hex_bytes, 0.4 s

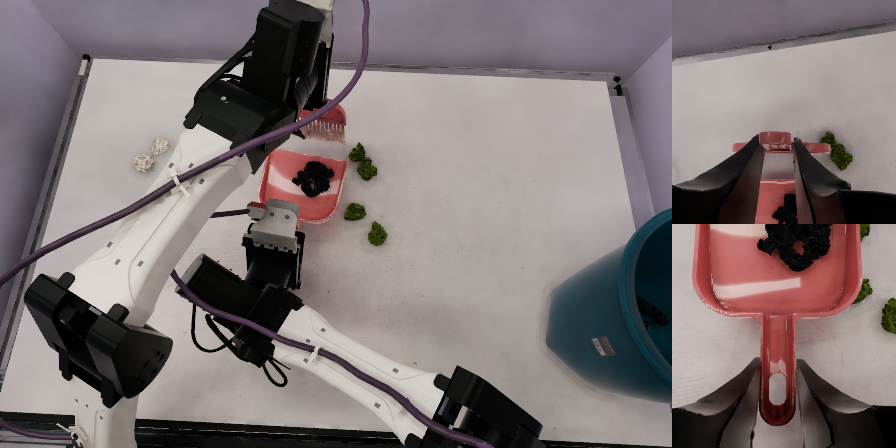R -77 675 210, 19 46 87, 98 -1 -21, 25. L -36 531 424, 18 51 84, 98 0 -21, 21. Camera 763, 0 94 34, 100 -1 0

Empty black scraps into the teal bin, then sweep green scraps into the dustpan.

8E08C674E8077FE801FFF7F17F38098067F1803FFF
